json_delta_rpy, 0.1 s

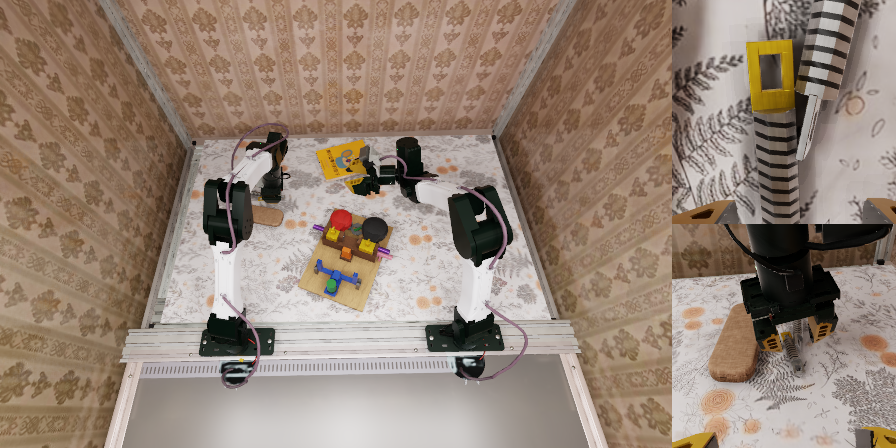R 427 -11 180, 14 97 -19, 99 -13 2, 47. L 478 245 36, 16 16 -97, 99 3 16, 41. Camera -169 16 958, 49 2 -87, -1 -100 -3

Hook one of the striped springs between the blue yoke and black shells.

{"right": {"grip": 0.51}, "left": {"position": {"x": -0.1, "y": 0.1, "z": 0.5}, "grip": 0.45}}
